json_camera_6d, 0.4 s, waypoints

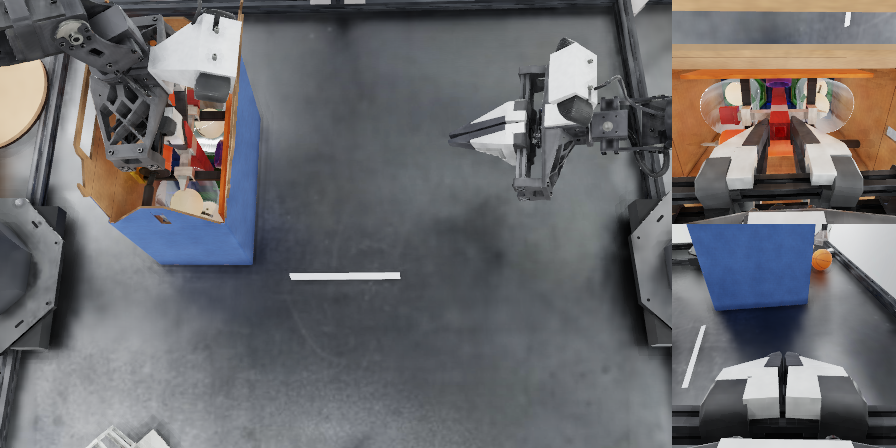R 147 -103 723, -90 1 44, 14 -94 30, 0. L -173 -103 671, 18 29 94, -1 96 -29, 20. Camera 781, -2 -30 -95
{"right": {"position": [0.147, -0.103, 0.723], "rotation": [-0.415, -0.331, -0.848, 0.137, -0.944, 0.301], "gripper": 0.000}, "left": {"position": [-0.173, -0.103, 0.671], "rotation": [0.984, -0.046, -0.170, -0.007, 0.956, -0.294], "gripper": 0.020}}

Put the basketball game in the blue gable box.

{"right": {"position": [0.147, -0.103, 0.723], "rotation": [-0.415, -0.329, -0.848, 0.137, -0.944, 0.299], "gripper": 0.000}, "left": {"position": [-0.172, -0.102, 0.677], "rotation": [0.987, -0.039, -0.156, -0.010, 0.954, -0.301], "gripper": 0.000}}
